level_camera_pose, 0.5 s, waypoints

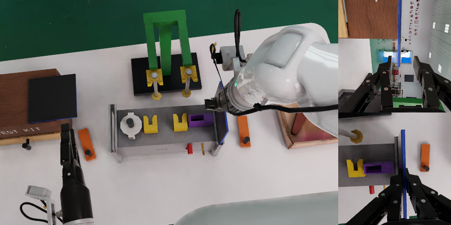R 132 748 283, -2 97 24, 100 0 7, 5. L -265 820 247, -23 7 97, -1 -100 7, 36. Camera 980, 0 94 34, 100 0 0
R533687321498597524600500507005 L434705312477507597499400507036

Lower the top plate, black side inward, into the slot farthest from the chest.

R533693321498597524600500507000
